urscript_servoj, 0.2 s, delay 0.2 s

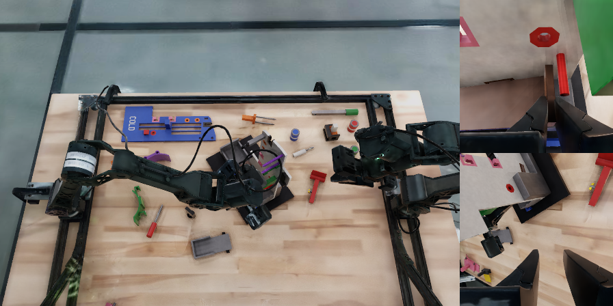R joints -3 49 52 -58 -1 89, 9 -236 219, 2 58 -82, -3 -82 -58, 19. L joints -4 120 77 -8 -23 -26, 33 -58 74, 36 -60 -71, -86 -51 0, 6. Camera -310 11 1041, 43 1 -90, 0 -100 -1
servoj([-0.0531, 0.8554, 0.9089, -1.0198, -0.0176, 1.5514]) # right
rq_move(195) # right
servoj([-0.0726, 2.0968, 1.3365, -0.1411, -0.4051, -0.4498]) # left
rq_move(237) # left

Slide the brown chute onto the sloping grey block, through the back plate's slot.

rq_move(193) # right
servoj([-0.0713, 2.1007, 1.3398, -0.1399, -0.4046, -0.4489]) # left
rq_move(189) # left
